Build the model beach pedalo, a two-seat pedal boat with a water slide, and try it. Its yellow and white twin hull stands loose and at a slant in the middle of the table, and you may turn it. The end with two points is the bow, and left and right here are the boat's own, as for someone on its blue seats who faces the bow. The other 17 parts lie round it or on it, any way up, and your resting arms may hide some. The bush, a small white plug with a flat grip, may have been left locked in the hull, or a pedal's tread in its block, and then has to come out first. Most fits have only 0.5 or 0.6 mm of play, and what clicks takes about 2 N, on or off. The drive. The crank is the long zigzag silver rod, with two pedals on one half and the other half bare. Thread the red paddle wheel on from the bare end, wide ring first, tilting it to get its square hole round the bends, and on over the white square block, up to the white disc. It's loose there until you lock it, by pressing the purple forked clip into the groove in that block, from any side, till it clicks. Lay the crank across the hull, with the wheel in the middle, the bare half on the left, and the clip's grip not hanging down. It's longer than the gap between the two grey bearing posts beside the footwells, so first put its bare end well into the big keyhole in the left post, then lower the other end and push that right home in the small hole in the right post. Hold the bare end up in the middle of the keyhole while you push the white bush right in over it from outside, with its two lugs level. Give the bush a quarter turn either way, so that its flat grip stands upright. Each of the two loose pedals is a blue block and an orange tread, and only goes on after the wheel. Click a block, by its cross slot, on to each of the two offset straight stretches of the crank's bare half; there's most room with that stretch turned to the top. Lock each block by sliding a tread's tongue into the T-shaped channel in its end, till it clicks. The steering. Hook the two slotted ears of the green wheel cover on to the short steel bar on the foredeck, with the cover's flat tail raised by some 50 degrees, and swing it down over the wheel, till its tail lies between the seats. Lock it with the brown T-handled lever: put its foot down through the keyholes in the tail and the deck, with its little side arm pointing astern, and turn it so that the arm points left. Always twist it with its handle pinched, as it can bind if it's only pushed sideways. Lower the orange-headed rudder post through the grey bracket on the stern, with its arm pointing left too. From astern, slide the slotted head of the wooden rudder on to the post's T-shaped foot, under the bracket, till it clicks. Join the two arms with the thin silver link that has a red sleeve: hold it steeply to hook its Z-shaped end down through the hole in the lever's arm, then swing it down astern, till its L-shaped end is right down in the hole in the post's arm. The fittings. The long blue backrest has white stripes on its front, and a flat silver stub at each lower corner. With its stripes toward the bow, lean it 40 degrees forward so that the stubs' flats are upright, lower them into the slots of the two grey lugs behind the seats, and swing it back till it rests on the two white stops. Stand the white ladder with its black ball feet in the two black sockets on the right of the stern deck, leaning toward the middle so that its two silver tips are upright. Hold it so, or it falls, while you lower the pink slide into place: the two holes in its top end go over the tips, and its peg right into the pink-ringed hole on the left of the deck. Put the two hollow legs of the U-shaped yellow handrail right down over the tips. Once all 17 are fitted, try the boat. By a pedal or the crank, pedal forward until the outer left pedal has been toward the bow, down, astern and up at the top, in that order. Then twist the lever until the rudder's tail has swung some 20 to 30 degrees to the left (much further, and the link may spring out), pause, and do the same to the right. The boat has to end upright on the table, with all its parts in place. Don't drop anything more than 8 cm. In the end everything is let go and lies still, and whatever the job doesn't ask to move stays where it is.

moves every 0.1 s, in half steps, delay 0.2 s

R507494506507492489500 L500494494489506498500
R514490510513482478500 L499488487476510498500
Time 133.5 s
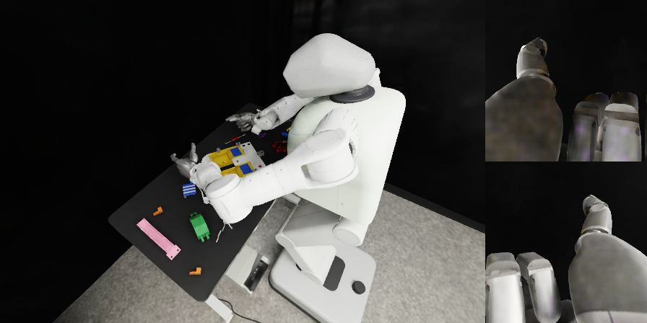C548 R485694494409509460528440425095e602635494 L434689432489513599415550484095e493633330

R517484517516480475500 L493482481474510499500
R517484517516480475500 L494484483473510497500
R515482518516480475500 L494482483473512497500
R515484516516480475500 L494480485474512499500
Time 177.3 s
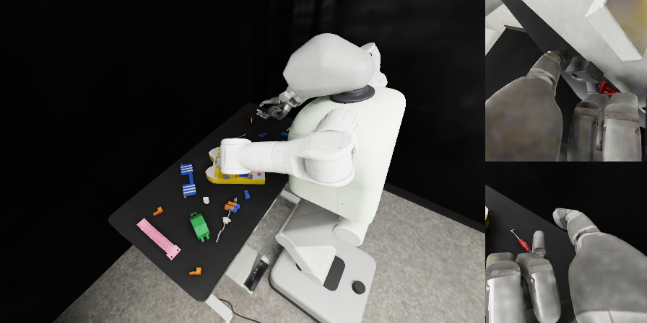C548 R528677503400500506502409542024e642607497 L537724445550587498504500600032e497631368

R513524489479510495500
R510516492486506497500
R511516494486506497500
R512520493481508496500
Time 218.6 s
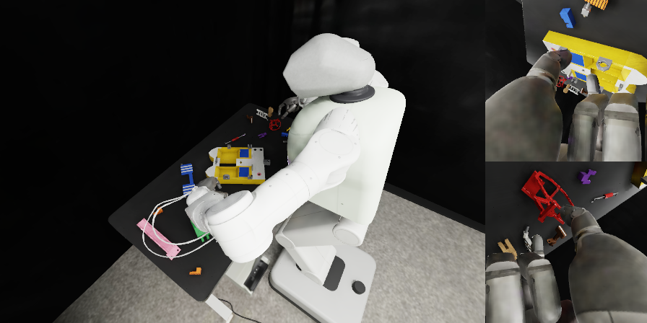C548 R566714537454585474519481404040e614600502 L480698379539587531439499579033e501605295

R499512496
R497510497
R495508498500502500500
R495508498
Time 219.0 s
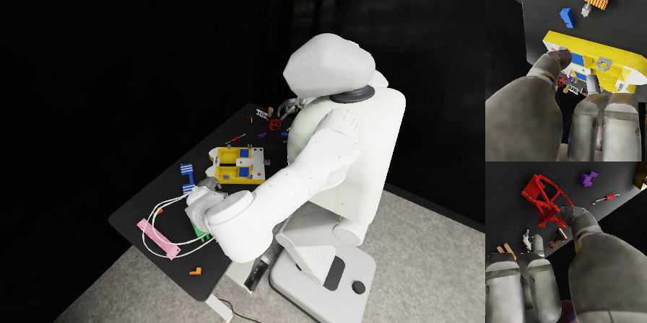C548 R565716537454585474519481404040e615602502 L480698379539587531439499579033e501605295

R497506499e511508500
R497506499e513508499
R499506498
R497506499
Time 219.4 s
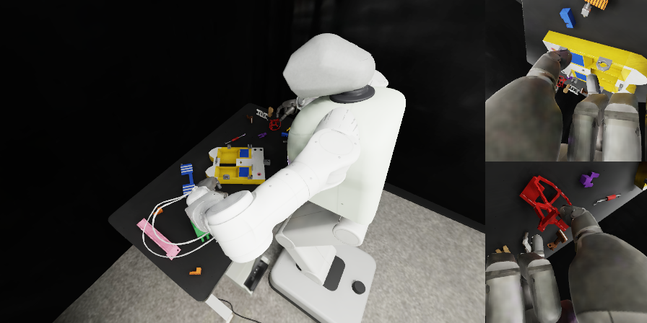C548 R564717536454585474518481404040e615604502 L480698379539587531439499579033e501605295

R497506499
R497506499
R497504499
R497504499
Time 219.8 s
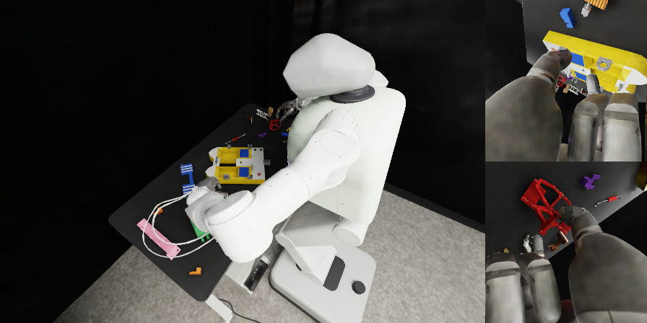C548 R564719536454585474518481404040e615605502 L480698379539587531439499579033e501605295

R496506500
R495506498e509508501
R497506497e511508500
R502504499
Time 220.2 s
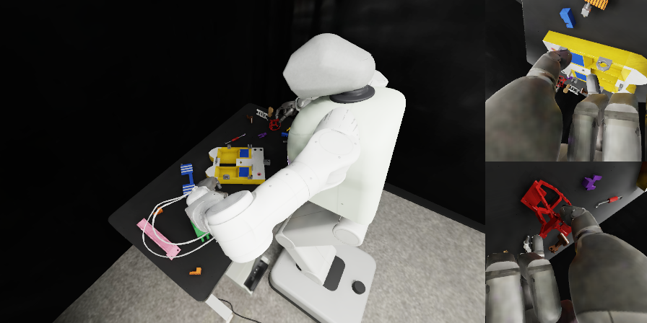C548 R562720536454585474518481404040e615606502 L480698379539587531439499579033e501605295

hold
hold
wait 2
R500500500500502500476
R500500500500502500476
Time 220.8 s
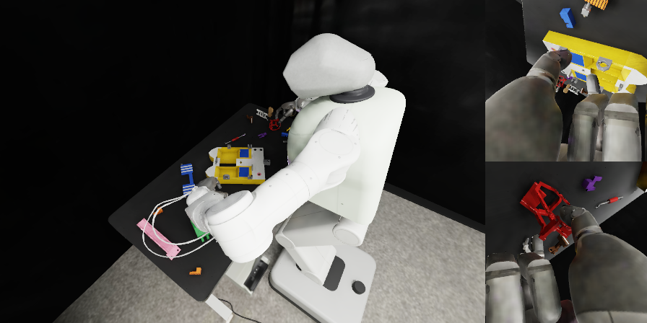C548 R563720535454585474518481404040e616607502 L480698379539587531439499579033e501605295

R498500501500500500488
R500500500500500500488
R500500500500500500488
R500496500
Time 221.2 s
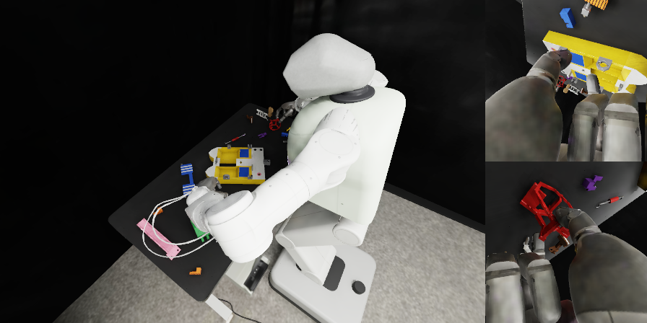C548 R562720535454585475517481403030e616607502 L480698379539587531439499579033e501605295

R500494500
R500488500
R500482500
R501476502
R500472500
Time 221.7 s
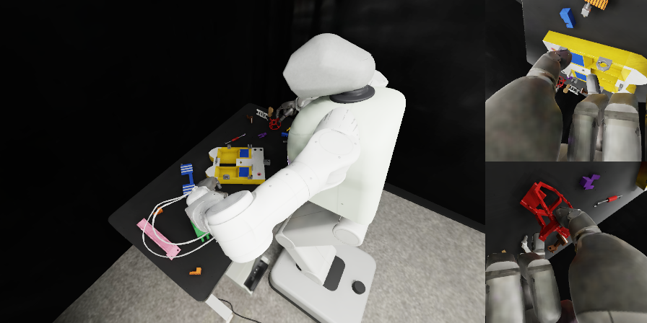C548 R562718535454585475517481403030e617605502 L480698379539587531439499579033e501605295

R498482501
R498494501
hold
hold
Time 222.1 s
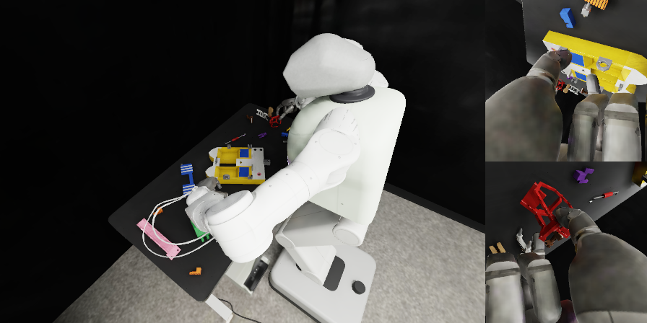C548 R562714535454585475517481403030e618602502 L480698379539587531439499579033e501605295

L506508504491494504500
L512518510482488509500
L511518511484488508500
L510518509483488506500
L512520510481486507500
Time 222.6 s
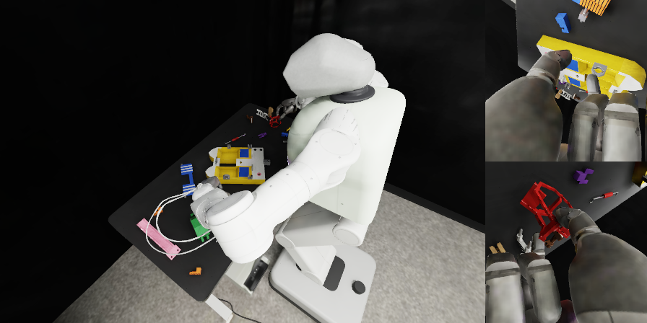C548 R562714535454585475517481403030e618602502 L482700381533591525433504574033e501605295

L512516510484488508500
L514518508482490509500
L514522510480488510500
L512518510484488508500
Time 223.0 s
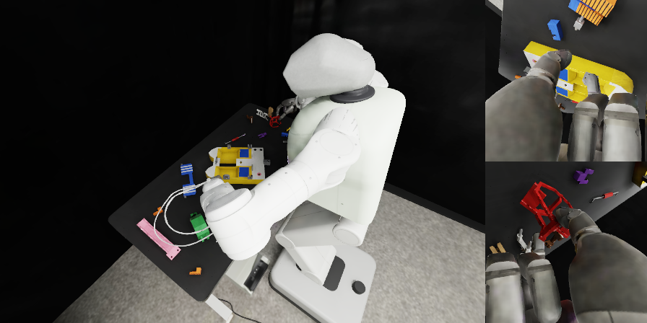C548 R562714535454585475517481403030e618602502 L484704382526595517427508568033e500605297

L514518510483488506500
L514520510481488507500
L512518510484490508500
L512516510486490508500
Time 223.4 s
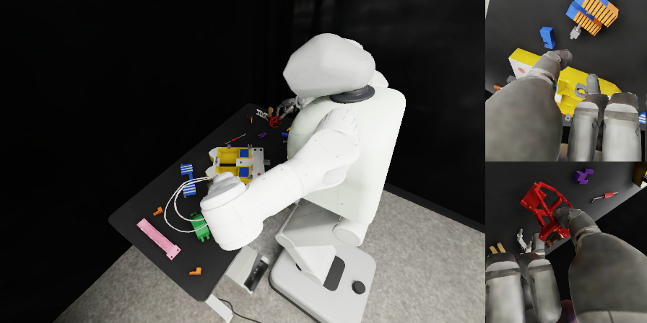C548 R562714535454585475517481403030e618602502 L487709385518598504419513557033e496605303

L512516508485490506500
L512516508485492506500
L509514507487492505500
L509512507489494504500
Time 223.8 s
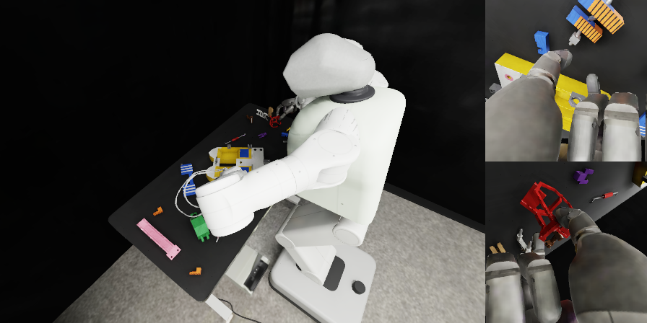C548 R562714535454585475517481403030e618602502 L489712386513599495414514550033e492605312

L509510507491494504500
L505508509491494505500e469388711
L488498509490496512500e495418677
L495502508491498510500
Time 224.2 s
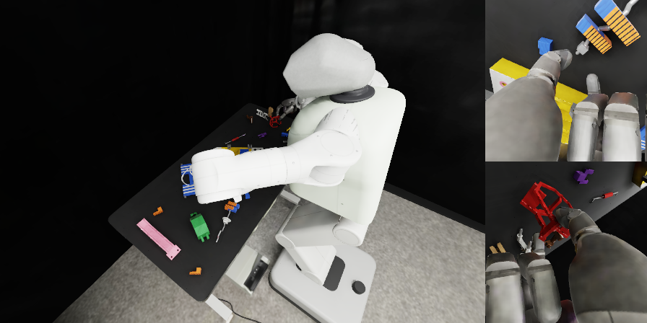C548 R562714535454585475517481403030e618602502 L492715387513598489411517543033e488599330

L504506505493498505500
L502504506
L502504506496498501500
L503506503494496502500e515492556
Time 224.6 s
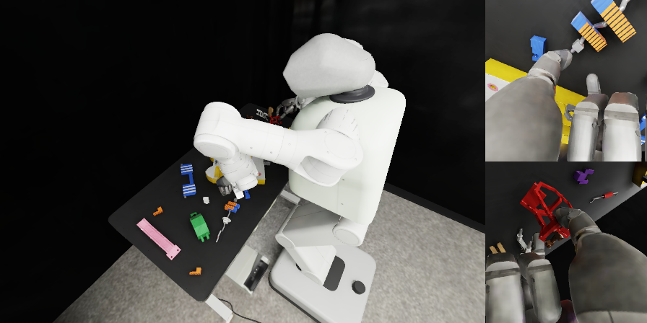C548 R562714535454585475517481403030e618602502 L491716388509598484410514541033e488590353

L503506503495496504500e516492558
L502504506495498504500
L501504504494498502500
L503504503494498502500
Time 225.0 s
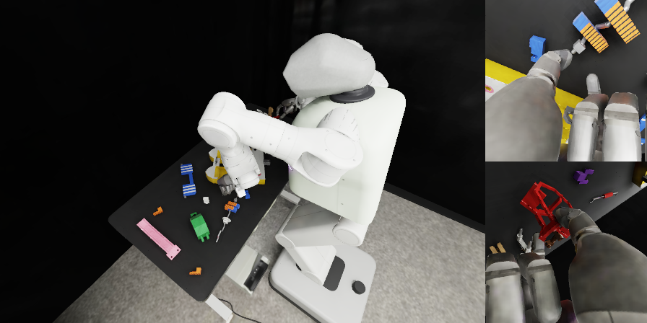C548 R562714535454585475517481403030e618602502 L492717389507598481408514537033e490589361

L503506503494498502500e520496548
L504506505496498501500e520496548
L504504505497498503500
L501504504495496504500
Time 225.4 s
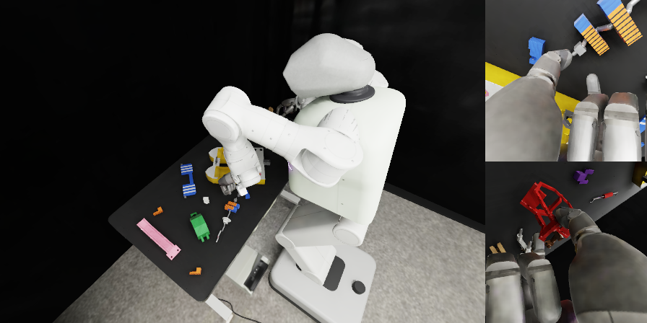C548 R562714535454585475517481403030e618602502 L493718389507597477407515534033e493589368

L503506503494496502500
L503504501e524496540
Le522494535
L500498504
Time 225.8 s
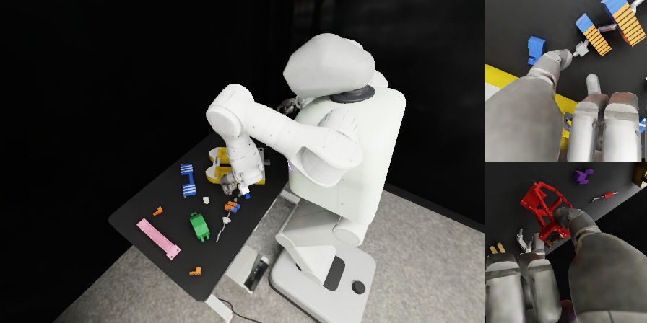C548 R562714535454585475517481403030e618602502 L493719389506596474406514531033e495590373

hold
hold
hold
L500508500501500502486
L501514497501500502486
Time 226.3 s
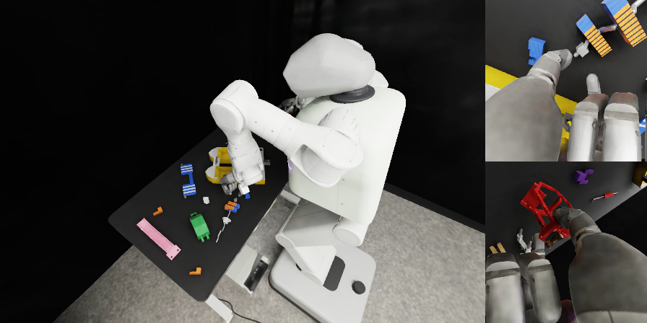C548 R562714535454585475517481403030e618602502 L493719390505596474406514532033e497590377

L502516495500500500494
L500516496e510512520
L500514496e513512523
L502512499
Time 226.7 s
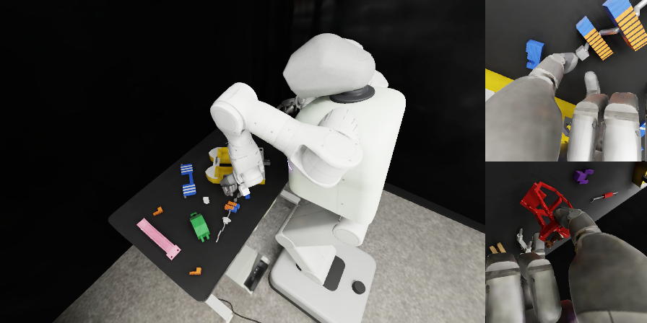C548 R562714535454585475517481403030e618602502 L493722389505597474406513531020e498592378

L501512497
L501510497501500502500
L501508497
L501508497
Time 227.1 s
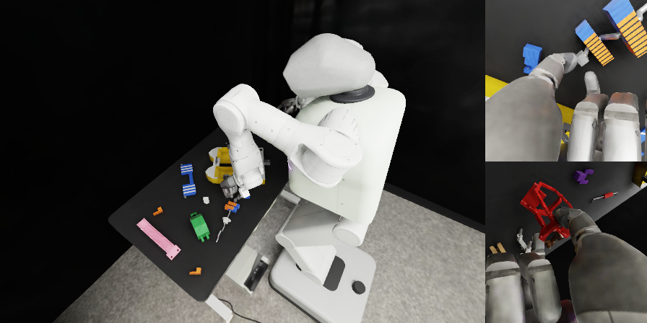C548 R562714535454585475517481403030e618602502 L494724389504597475406513532020e499594380

L501508497
L501506497
L501506497
L500506500e506506511
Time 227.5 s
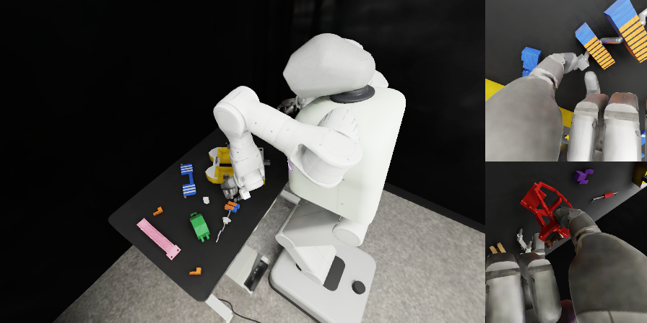C548 R562714535454585475517481403030e618602502 L494726388504597475406512532020e499596381

L500506500e506506511
L500506500
L501508497
L501508497
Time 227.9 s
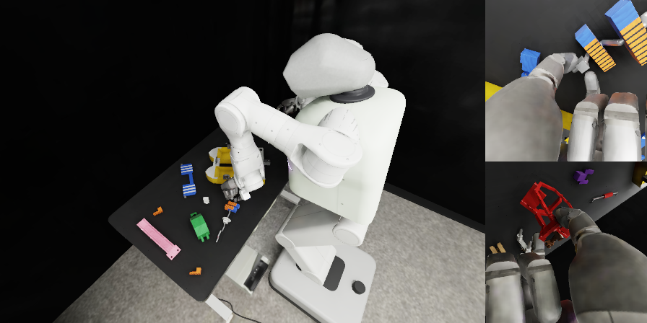C548 R562714535454585475517481403030e618602502 L494727388504597475406512532020e500597382

L501506497
L499506498
L499506498
hold
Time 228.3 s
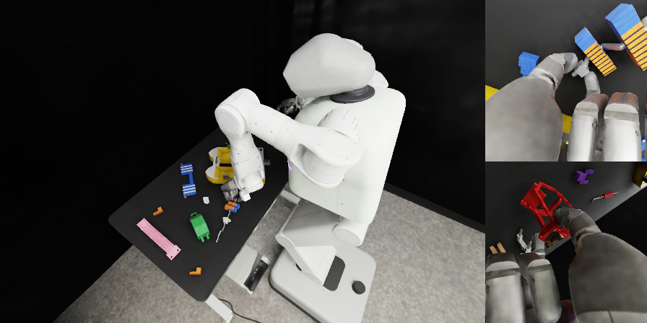C548 R562714535454585475517481403030e618602502 L494728388504597475406512532020e499598382

hold
hold
hold
L500500500500500500480
L500500500500500500480
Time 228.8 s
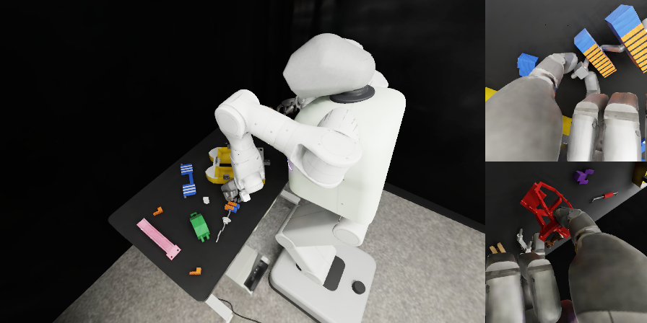C548 R562714535454585475517481403030e618602502 L494729387504597475406512532020e499599382

L500500500500500500492
L500500500500500500492
L500500500500500500492
L500496500
L500492500
L500486500
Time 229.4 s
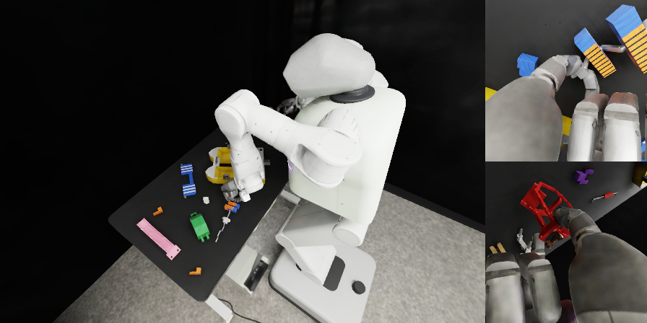C548 R562714535454585475517481403030e618602502 L494729387504597475406512532011e499598382

L500482500
L500476500
L500472500
L498484501
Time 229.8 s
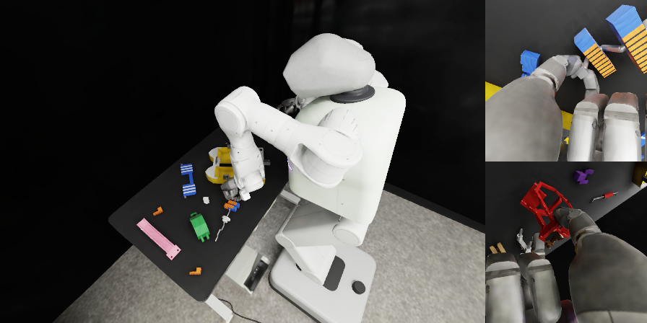C548 R562714535454585475517481403030e618602502 L494725387504597475406512532011e500595381

L498496501
hold
hold
hold
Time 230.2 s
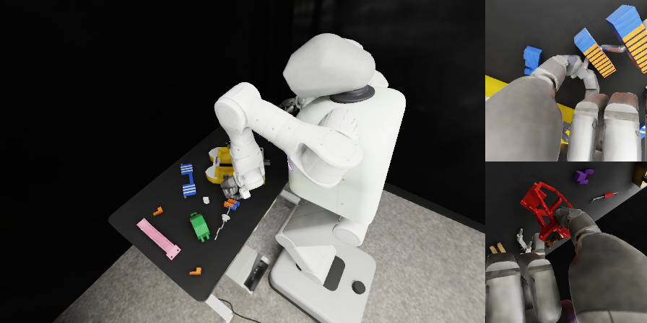C548 R562714535454585475517481403030e618602502 L494723387504597475406512532011e500592381

L505492507503502497492
L508482516508504493492
L507478519508506493492
L506478517508506493492
L508480516508504493492
L508480516508504493492
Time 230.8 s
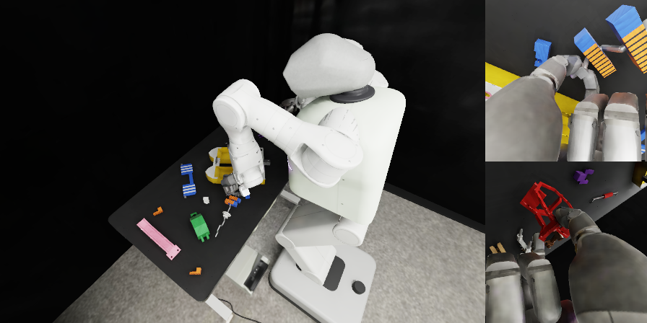C548 R562714535454585475517481403030e618602502 L495719390508598479408515536011e499589379

L505484513504504494492
R497500493495500498490 L505484513504504494492
R492498484490500497490 L508482516508504493492
R490496480490500497490 L508480516508504493492
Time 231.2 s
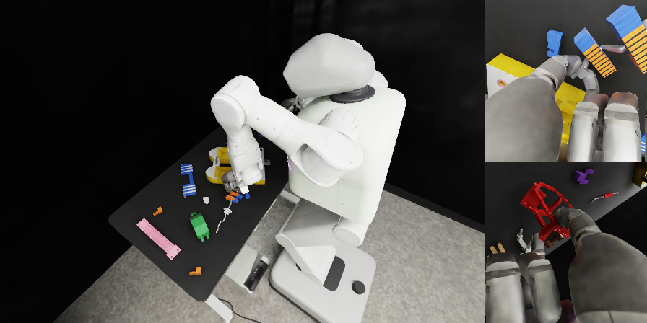C548 R562714535455585473517479404030e618601502 L497715394513598484410518539011e498585375

R490496480490502495490 L506478517508506493492
R491496482488502496490 L507478519507506491492e491484469
R491496482489500498490 L509480518507504491492e488486468
R494498485493500498490 L504486511505502496492
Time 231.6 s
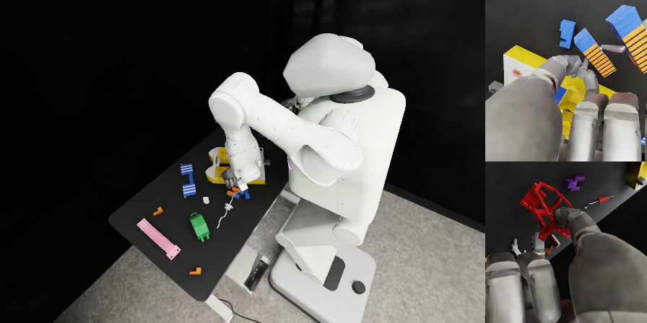C548 R560713530457584467516471406030e617600502 L499711398519598489413522544011e497581372

R492498486492502497490 L505484513505504496492
R491496482490502495490 L508480516508506493492
R490496480490500495490 L508478516507506491492
R491496482490500495490 L508480516507504491492
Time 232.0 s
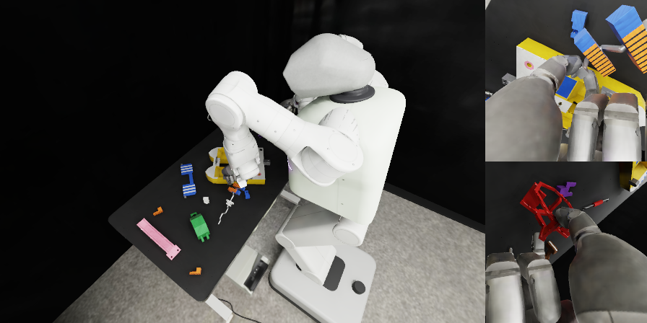C548 R559713527458582461515464408030e617598502 L500707401523597493415523548011e496579367

R490496480490500497490 L507480519508504493492
R490496480490502497490 L506480517508504493492
R494498485492502497490 L505484513506504493492
R492496486492500497490e485492499 L507484512504504494492
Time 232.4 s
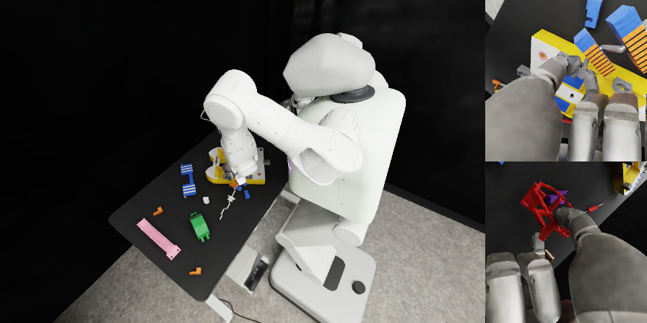C548 R557712523461580455513457411030e615597502 L502703404529596498419526552011e495576364

R491496482490500497490e482492498 L508482516506506493492
R490496480489500498490 L507480519508506493492
R490498480488500496490 L506480517508504493492
R490496480490502495490 L506478517508504493492
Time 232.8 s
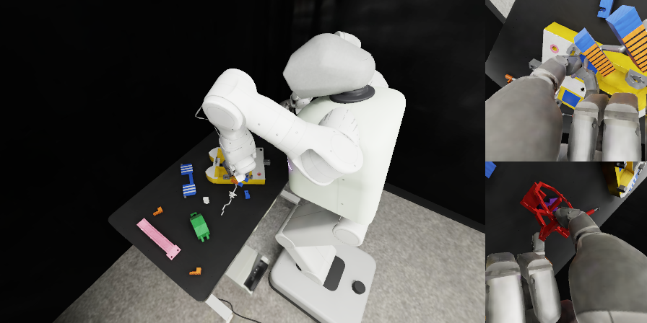C548 R556712519462579451512452413030e613595501 L504700407533594500422527556011e495575361

R490496480490502495490 L508478516508504493492
R492498486492500497490 L505484513506504493492
R492498486493500498490 L505486513504504494492
R491496482490500497490 L506482517506504493492
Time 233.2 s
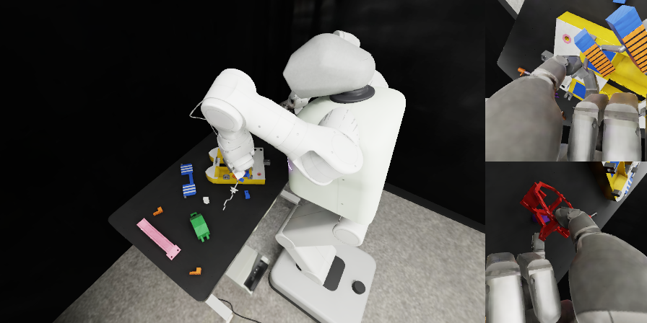C548 R554711515465575445510444418030e612594501 L505695411539592504425528560011e495574358

R490496480488500496490 L509480518508504493492
R490496480488502496490 L508480516508504493492
R490496480490502495490 L506478517507506491492
R490496480490500497490 L507478519507506491492
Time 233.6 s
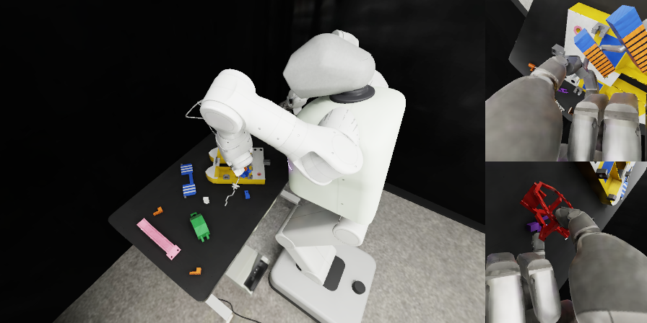C548 R552710512466572440508438422030e611594501 L507692414543590507428529563011e494573356

R492498486493500498490 L505484513506504493492
R494498485492500497490 L505486513507504495492
R491496482490500495490 L508482516506504493492
R490496480490502495490 L508480516505504492492
